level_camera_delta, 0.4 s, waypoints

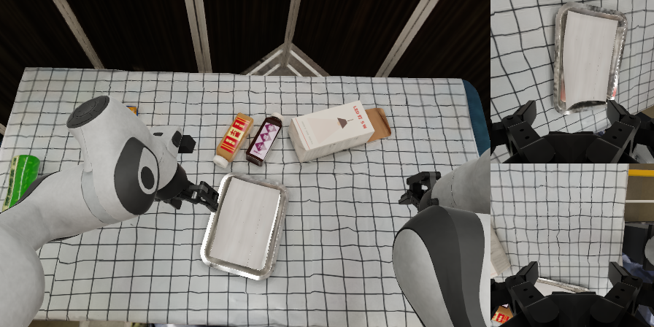R 283 563 104, 1 100 0, -1 0 -100, 85. L -100 709 178, 35 92 -18, 91 -38 -16, 85. Camera 872, 1 93 36, 100 -1 0

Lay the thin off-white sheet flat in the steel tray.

R500500500 L499498498500500500499
